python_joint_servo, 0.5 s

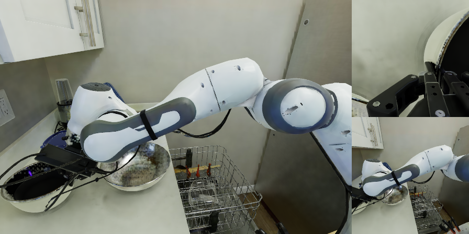R joints 42 41 26 -75 -16 136 85, 735 -394 82, 37 -11 -92, 88 -26 39, 10. Camera 533 105 505, -26 -87 -41, -96 28 2
arm.servo_j([0.735, 0.721, 0.453, -1.312, -0.282, 2.382, 1.492])
arm.gripper.move(0.010)

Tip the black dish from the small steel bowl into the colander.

arm.servo_j([0.732, 0.693, 0.463, -1.289, -0.269, 2.333, 1.486])
arm.gripper.move(0.000)
